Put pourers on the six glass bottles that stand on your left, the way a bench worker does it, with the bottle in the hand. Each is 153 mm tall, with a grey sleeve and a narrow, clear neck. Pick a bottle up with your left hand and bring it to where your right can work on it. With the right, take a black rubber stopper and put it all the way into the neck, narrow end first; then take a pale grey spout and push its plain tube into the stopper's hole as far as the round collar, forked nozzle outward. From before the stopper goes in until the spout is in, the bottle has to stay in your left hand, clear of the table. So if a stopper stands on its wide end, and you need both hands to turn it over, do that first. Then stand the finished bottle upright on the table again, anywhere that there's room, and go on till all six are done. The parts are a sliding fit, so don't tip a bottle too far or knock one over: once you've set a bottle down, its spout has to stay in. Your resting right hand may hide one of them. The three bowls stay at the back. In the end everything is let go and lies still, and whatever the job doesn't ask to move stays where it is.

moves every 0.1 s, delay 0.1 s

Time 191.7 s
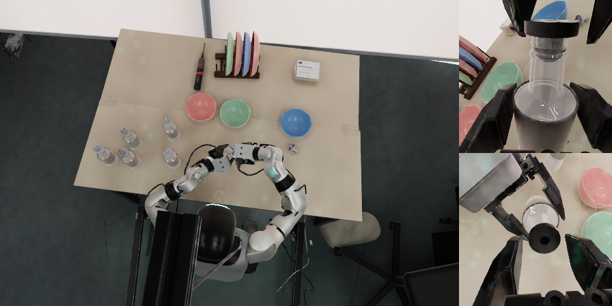C573 R505799341434572522511481597042e554780292 L502811349571540558536550421053e434804296

R529490498501507502500 L501499500498501500490
R532501501501511502500 L501500499495502501490
R532511506502514502500 L500500498491504501490
R530515509502515502500 L500501499489505501490
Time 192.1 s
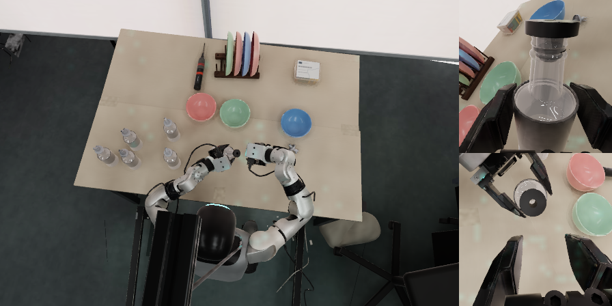C573 R516798341437572530522480595042e559779287 L502811348572542555534548419053e434803297

R525515509502513502500 L499501499489504501490
R526515510503513502500 L500501498488504501490
R529517512503515502500 L500501498486505501490
R527516511503514501500 L500501498487505501490
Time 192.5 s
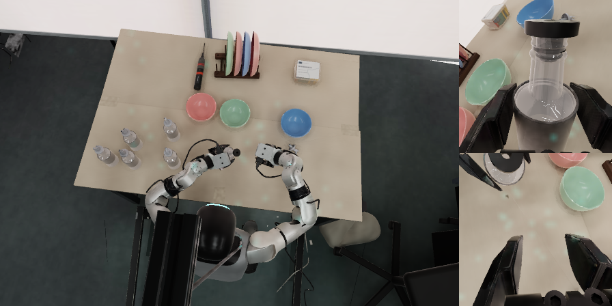C573 R526805344443571541539479590042e562783282 L502811348574550545529537412053e434800299

R528516511503515501500 L499502498486505501490
R531517511503516501500 L499502497485505501490
R530516511503515501500 L499500498486505501490
R530516512503515500500 L499501498486505501490
